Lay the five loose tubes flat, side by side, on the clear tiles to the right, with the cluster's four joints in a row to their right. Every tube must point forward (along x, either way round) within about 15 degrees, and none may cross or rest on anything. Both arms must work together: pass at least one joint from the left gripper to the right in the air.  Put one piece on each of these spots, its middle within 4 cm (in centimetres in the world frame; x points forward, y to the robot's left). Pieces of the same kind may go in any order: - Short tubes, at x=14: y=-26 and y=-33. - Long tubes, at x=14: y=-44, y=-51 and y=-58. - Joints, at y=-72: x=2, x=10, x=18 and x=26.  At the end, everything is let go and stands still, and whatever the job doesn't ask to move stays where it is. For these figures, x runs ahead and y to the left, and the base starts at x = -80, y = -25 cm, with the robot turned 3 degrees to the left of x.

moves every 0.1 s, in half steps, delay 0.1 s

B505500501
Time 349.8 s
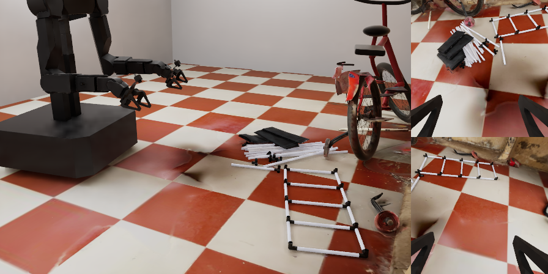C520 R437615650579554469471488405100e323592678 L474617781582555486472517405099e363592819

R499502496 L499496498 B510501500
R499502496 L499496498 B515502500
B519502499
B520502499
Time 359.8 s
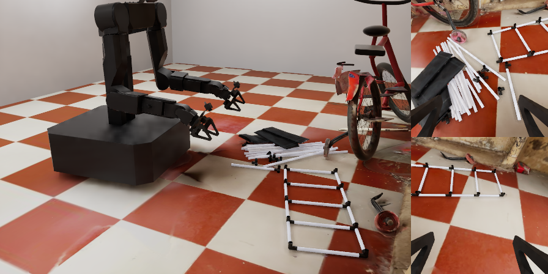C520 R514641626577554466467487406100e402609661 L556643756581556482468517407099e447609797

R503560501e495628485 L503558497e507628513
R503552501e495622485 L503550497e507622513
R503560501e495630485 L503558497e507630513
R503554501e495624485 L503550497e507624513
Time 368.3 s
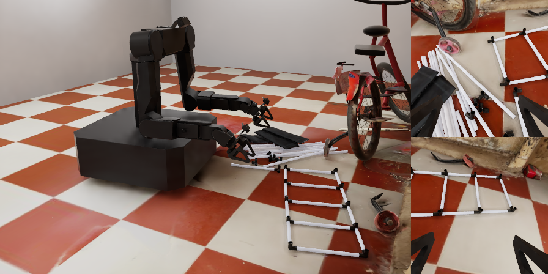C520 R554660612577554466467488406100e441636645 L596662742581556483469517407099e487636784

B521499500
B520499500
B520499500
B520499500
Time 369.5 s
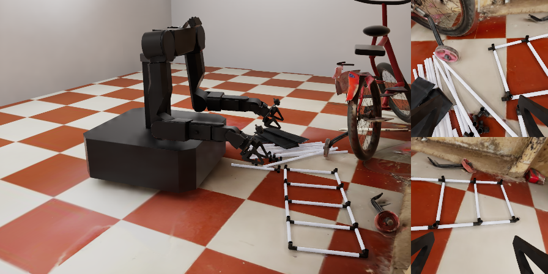C520 R568660607577554466467488406100e455636640 L610662737581556483469517407099e501636779

B515499500
B510499500
B505499500
R498504501
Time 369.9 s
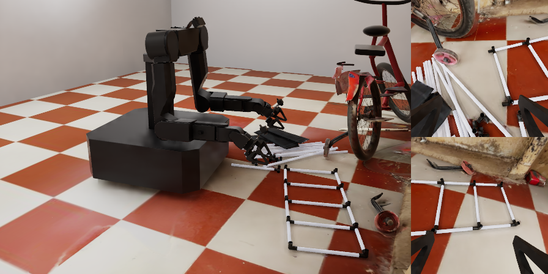C520 R572659606577553466467488406100e458636639 L613662736581556483469517407099e504636778

R498504501
R498504501
R504502505499498498500e499502498
R517494513494490496500e506500492
R537486527489480493500e514496480
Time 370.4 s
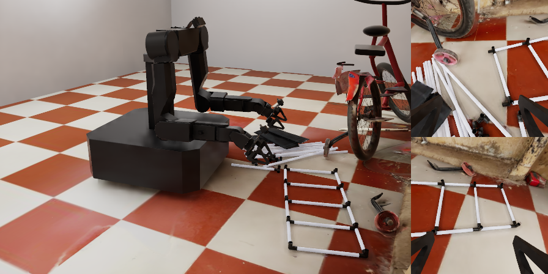C520 R573659608579551468470487406100e459636638 L613662736581556483469517407099e504636778

R556478538485470488500e526490465
R569472552481460483500e535484456
R570474566479454482500e539480448
R565482581478446485500e542474445
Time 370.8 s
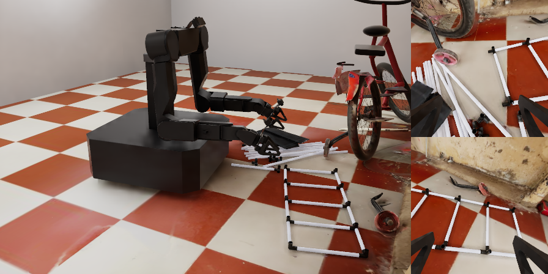C520 R586651619592536486493478403100e464632630 L613662736581556483469517407099e504636778

R556490591478440485500e546468439
R538496590479438484500e547462436
R518510587481434490500e547456435
R496526580485434493500e545452435
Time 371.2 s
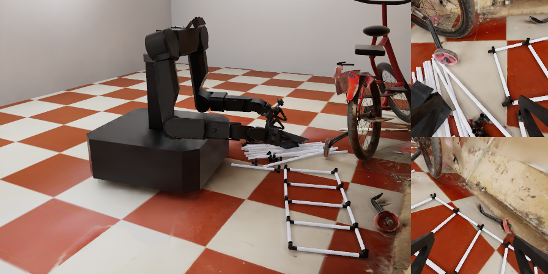C520 R594647641594523527534465413100e473625619 L613662736581556483469517407099e504636778

R475534562489436498500e543446436
R454546544491438505500e539444437
R441548519495442510500e536440440
R432548494497448516500e534440446
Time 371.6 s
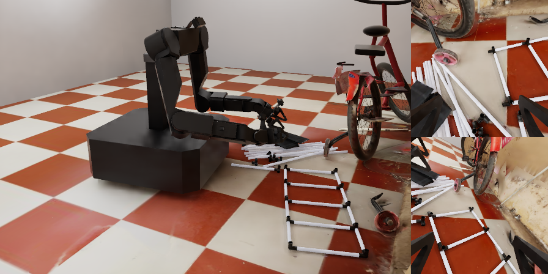C520 R586651654571521567569462438100e481614607 L613662736581556483469517407099e504636778

R427542473500454519500e529440449
R424536455502462523500e524440453
R426530441502470525500e519444457
R432520435504478524500e513448464
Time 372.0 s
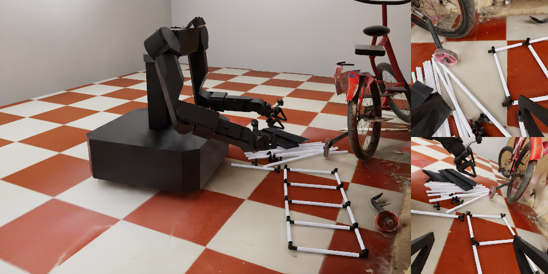C520 R570656650544524587589476462100e486603597 L613662736581556483469517407099e504636778

R442514433504484524500e510454469
R450508437504490522500e508460476
R464504445502494516500e506468481
R474502456502496512500e504476486
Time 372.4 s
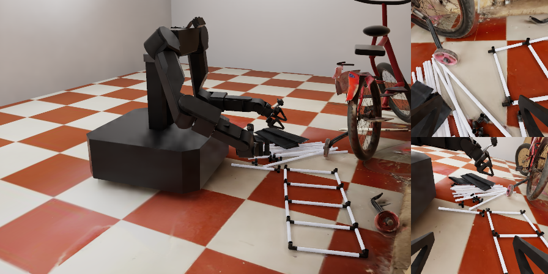C520 R559656639532524592595491470100e487595592 L613662736581556483469517407099e504636778

R486504473499498509500e504488492
R495506487e503496497
R500504494
R501504496
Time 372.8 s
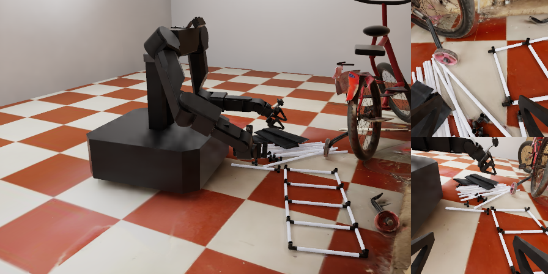C520 R557655636530524592595495470100e488592591 L613662736581556483469517407099e504636778

R500504494
R501504496
R501504496
R501504496
R501504496
R501504497
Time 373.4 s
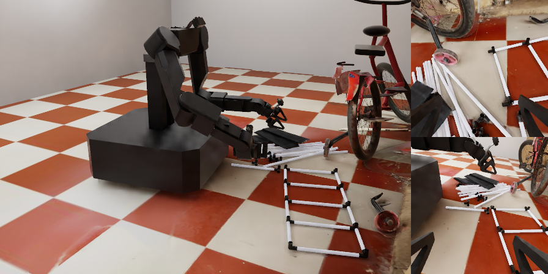C520 R557656636530525592595494471100e488592591 L613662736581556483469517407099e504636778

hold
hold
L501504491501502502500e507500502
L502510470498510505500e521496505
L506512439497522510500e545490512
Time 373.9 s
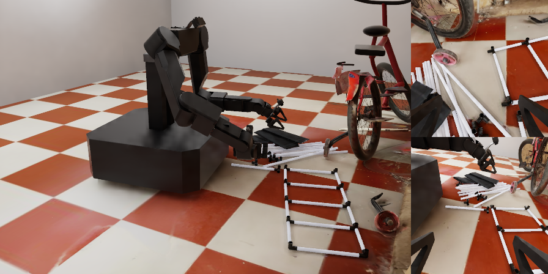C520 R557656635530525592595494470100e488592591 L612662733580556480466515407099e507635779

L509518423499532515500e570482518
L508522410500538519500e590472519
L498534416508542523500e600464524
L482552432513544529500e605452526
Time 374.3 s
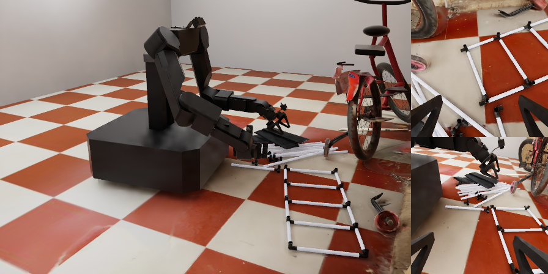C520 R557656635530525592595494470100e488592591 L611667715563567460441506419099e519630783

L477562464518544534500e606442528
L476570504527540535500e604434531
L482570545532532537500e602424530
L486566581536526536500e594418530
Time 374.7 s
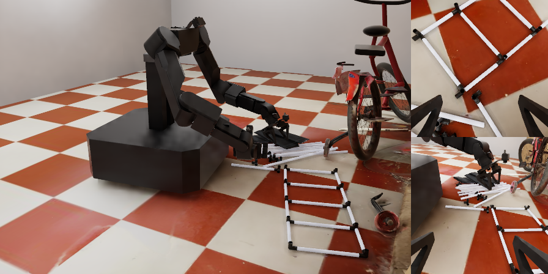C520 R557656635530525592595494470100e488592591 L602680710528585455420494440099e538618789

L497556616538518535500e583416530
L505542640539510533500e571416532
L516528653537502527500e559420530
L520512652533498522500e548424528
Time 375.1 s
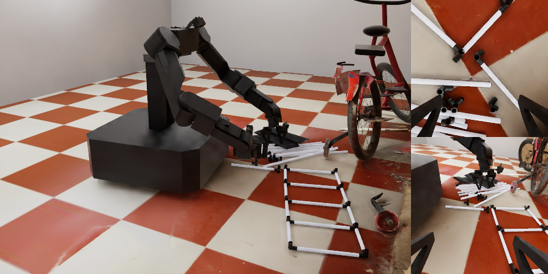C520 R557656635530525592595494470100e488592591 L599689732500596473417486447099e552603794

L521502643528494520500e538434523
L520492622524492515500e528446520
L523490594518492509500e519460512
L517490553510496505500e513476506
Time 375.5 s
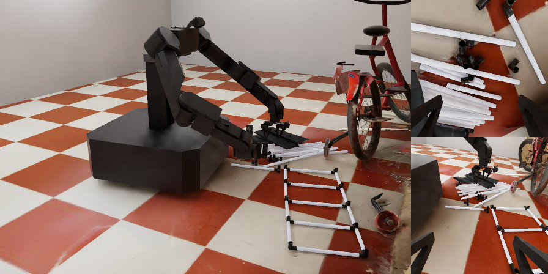C520 R557656635530525592595494470100e488592591 L600689756489599488421484441099e558593798

L514494522e508488499
L511494502
L510494499
L512494498
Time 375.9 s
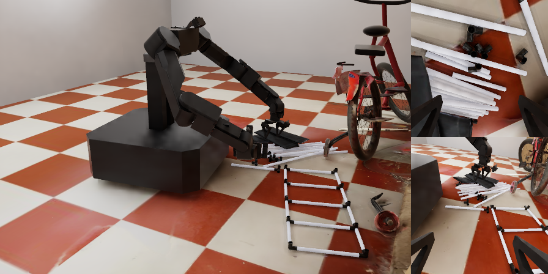C520 R557656635530525592595494470100e488592591 L600689759487599491421484440099e559591799

L512494498
L512494498
L510494499
L504498501
hold
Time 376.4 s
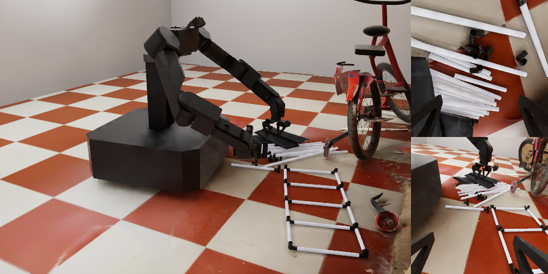C520 R557656635530525592595494470100e488592591 L601688759488599491421485440099e559591799

hold
L498520501501496497460
L494536500502492495460
L482562496505488496460
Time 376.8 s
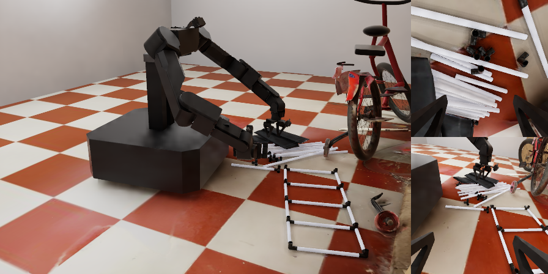C520 R557656635530525592595494470100e488592591 L604689760492599491423488437065e559592798

L466584487504488499467
L461580480503492501483
L467562484503494503494
L483534495
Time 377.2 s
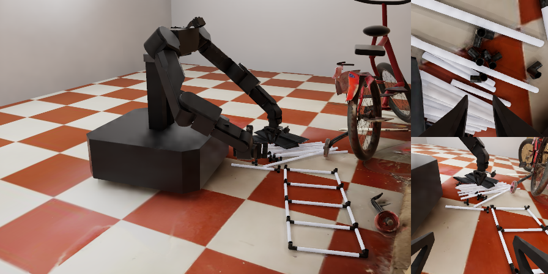C520 R557656635530525592595494470100e488592591 L600700758494600492428490431032e558597794

L489520498
L488514496
L487514492
L486512490
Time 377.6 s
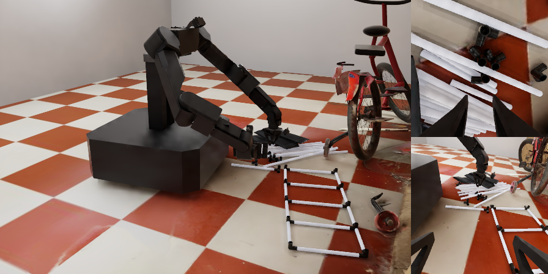C520 R557656635530525592595494470100e488592591 L600701760494600493429491430032e557598793

L486512490
L488512489
L492508490
L499504496
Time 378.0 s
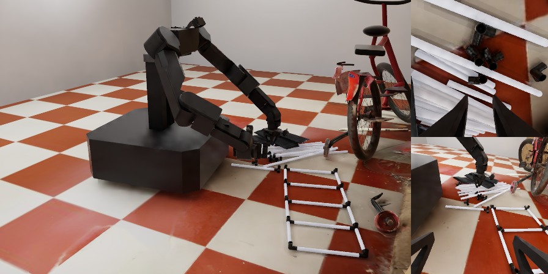C520 R557656635530525592595494470100e488592591 L599702758493600493429490431032e557599793

hold
L499502504
hold
hold
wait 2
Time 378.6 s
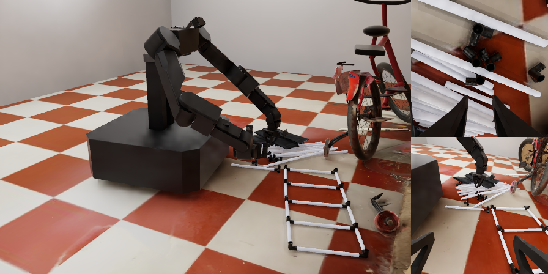C520 R557656635530525592595494470100e488592591 L598703758493600493429490431032e557599792

hold
L501508497
L501514497
L500524500
L497530492
L495536491
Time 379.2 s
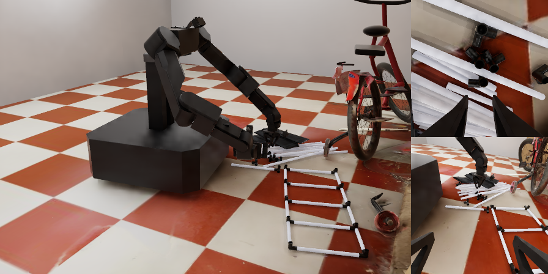C520 R557656635530525592595494470100e488592591 L599706758494600492429490430032e557600789

L496538495
L496534501
L499530504
L501522504
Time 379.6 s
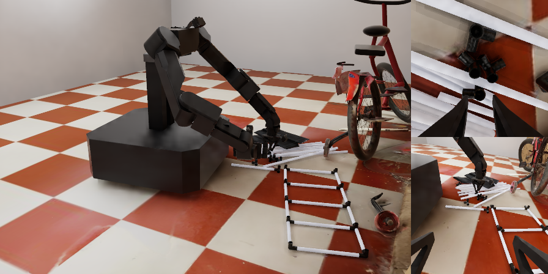C520 R557656635530525592595494470100e488592591 L598712757493599492429490431032e558603783

L503518501
L504510499
L506504498
L507500495
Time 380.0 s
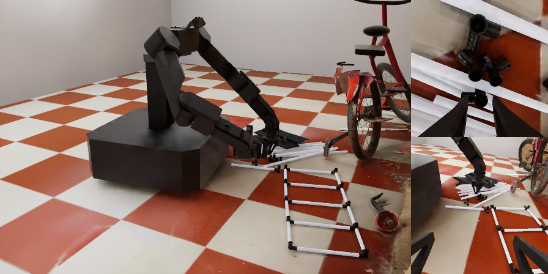C520 R557656635530525592595494470100e488592591 L597714758493599493429490430032e558605780

L507498495
L506498492
L505498490
L506498492
L506498492
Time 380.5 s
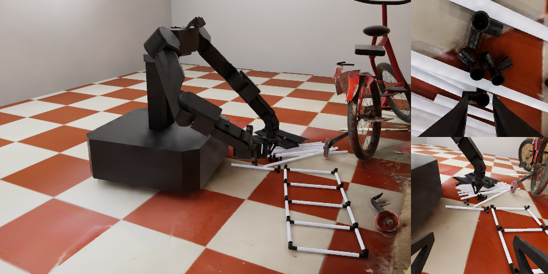C520 R557656635530525592595494470100e488592591 L597714758493600493429490430032e558605780

L506498494
L503500497
hold
hold
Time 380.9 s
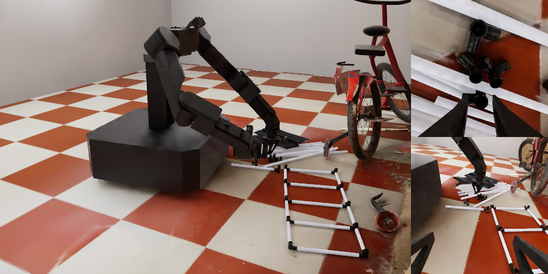C520 R557656635530525592595494470100e488592591 L598714757493600493429490430032e558604779

hold
R501502502500500500460 L500502500500500500469
R501502504500500500460 L500502500500500500469
R503502508502500499460 L500502500500500500482
R503502509502500499470 L498502501500500500488
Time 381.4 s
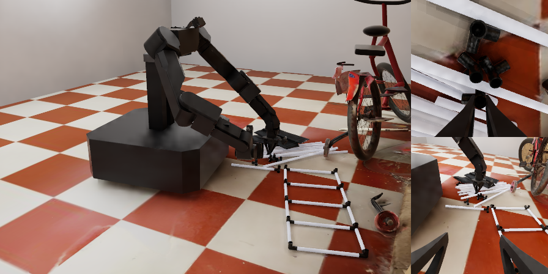C520 R557656635530526592595494470049e488592591 L598714757493600493429490431014e558604780

R505504513502500499485 L494496506500500500487
R504504518 L486488515500500500487
R505506521 L481470524
R506506523 L473462537
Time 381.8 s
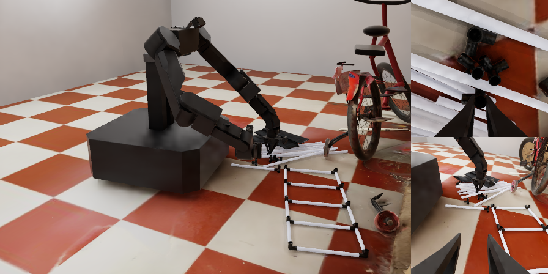C520 R557657636530527592596494471033e488593591 L597711758494600495428492431014e557602785

R507502525 L479438524
R508502527 L485418501494502500490
R508502527 L482410445476514494490
R507506531 L473412406462524490490
